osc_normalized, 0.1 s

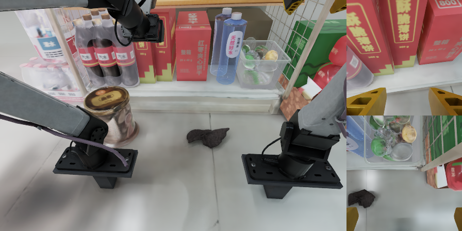R 270 -300 301, 46 -2 -89, -3 -100 1, 94. L 291 124 231, 80 -12 -59, -13 -99 2, 41. Camera -264 5 410, 74 8 -67, 8 -100 -4

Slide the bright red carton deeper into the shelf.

[0.000, 0.000, 0.000, 0.000, 0.000, 0.000, -1.00, 0.012, -0.056, -0.021, -0.002, -0.057, 0.003, 0.43]
